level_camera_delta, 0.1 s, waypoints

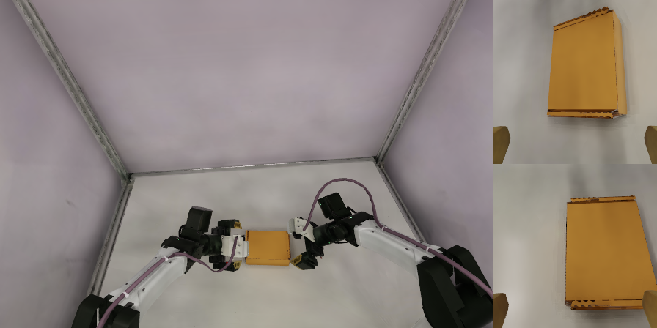R 122 772 358, -75 66 1, 5 3 100, 90. L -49 758 360, 66 68 32, -2 45 -89, 90. Camera 884, -2 73 68, 100 3 0

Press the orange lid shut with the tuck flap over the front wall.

R522481492502497503499 L478484493500502498501
